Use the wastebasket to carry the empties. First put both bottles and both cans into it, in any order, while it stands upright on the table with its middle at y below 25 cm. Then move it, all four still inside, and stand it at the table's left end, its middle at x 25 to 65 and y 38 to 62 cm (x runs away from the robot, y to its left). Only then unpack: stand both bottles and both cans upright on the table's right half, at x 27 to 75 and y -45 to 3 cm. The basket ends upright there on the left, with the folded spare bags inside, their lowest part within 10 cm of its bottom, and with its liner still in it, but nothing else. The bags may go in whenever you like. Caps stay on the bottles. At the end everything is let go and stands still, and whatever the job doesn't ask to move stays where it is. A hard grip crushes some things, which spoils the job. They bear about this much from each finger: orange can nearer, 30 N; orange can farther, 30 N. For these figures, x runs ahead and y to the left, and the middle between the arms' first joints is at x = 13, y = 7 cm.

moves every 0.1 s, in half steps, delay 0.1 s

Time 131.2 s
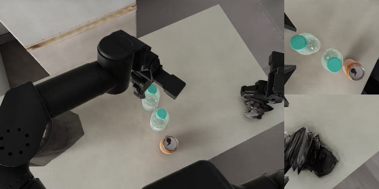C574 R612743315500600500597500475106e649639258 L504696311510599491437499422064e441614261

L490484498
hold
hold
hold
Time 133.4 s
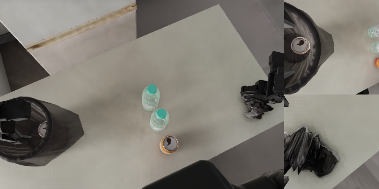C574 R612743315500600500597500475106e649639258 L417688281530595503510500400072e401613197

hold
L499510506500486500500
L497520516500474500500
L500514511501482498500
L501518503498494499500
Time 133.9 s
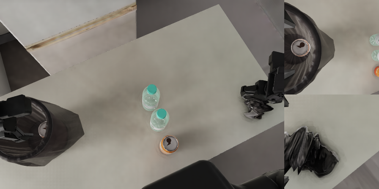C574 R612743315500600500597500475106e649639258 L416691283530595506521500402072e401613197

L502524501500496500500
L500530500
L500532500498498499500
L500534500498496499500
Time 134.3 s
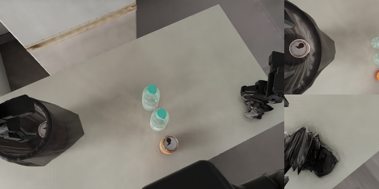C574 R612743315500600500597500475106e649639258 L416696284530595507523500403072e401614199

L500528500
L500526500
L500528500
L500530500
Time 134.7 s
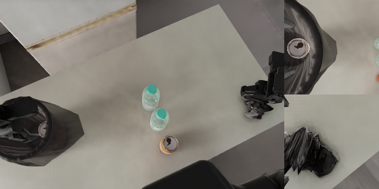C574 R612743315500600500597500475106e649639258 L416701284530595507525500403072e400615200

L500530500
L500530500
L500530500
L500530500
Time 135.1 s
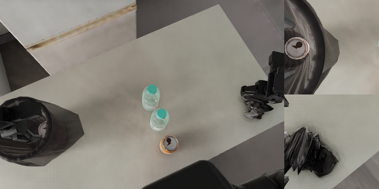C574 R612743315500600500597500475106e649639258 L416707284530595507525500403072e400616202

L500530500
L500530500
L500530500
L500530500
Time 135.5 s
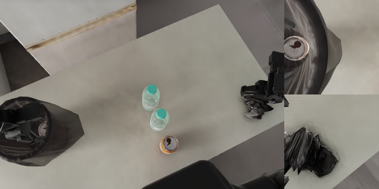C574 R612743315500600500597500475106e649639258 L416713284530595507525500403072e400618204

L500530500
L500528500
L499526502
L499518502
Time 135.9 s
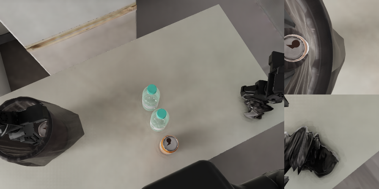C574 R612743315500600500597500475106e649639258 L416718284530595507525500403072e400620207

L500516500
L499516502
L499518502
L499516502
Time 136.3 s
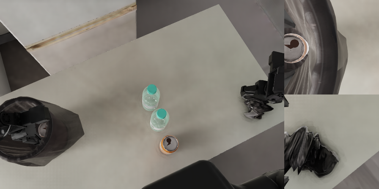C574 R612743315500600500597500475106e649639258 L416722284530595507525500403072e399621208

L500516500
L500514500
L499512502
L501510503
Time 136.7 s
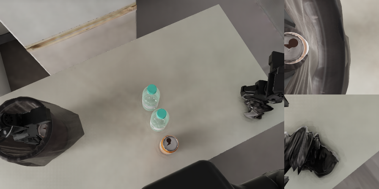C574 R612743315500600500597500475106e649639258 L416725283530595507525499403072e399622210

L501510503
L499508502
L499508502
L499508502
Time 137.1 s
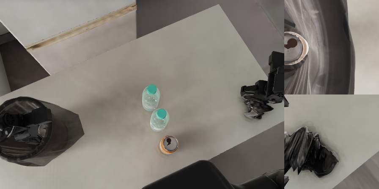C574 R612743315500600500597500475106e649639258 L416727283530595507525499403072e400623210

L501510503
L501510503
L500508500
L500508500
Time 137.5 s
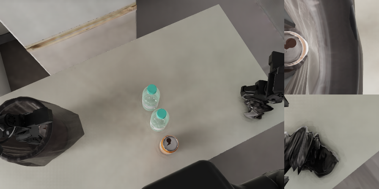C574 R612743315500600500597500475106e649639258 L416729283530595507525499403072e400624212

L499510502
L499508502
L499504502
hold
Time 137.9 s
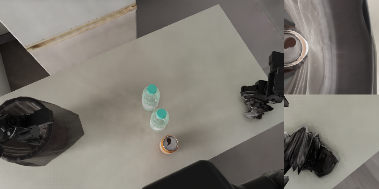C574 R612743315500600500597500475106e649639258 L416730283530595507525499403072e400624212

hold
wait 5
L500500500500500500480
L500500500500500500480
L502500501500500500485
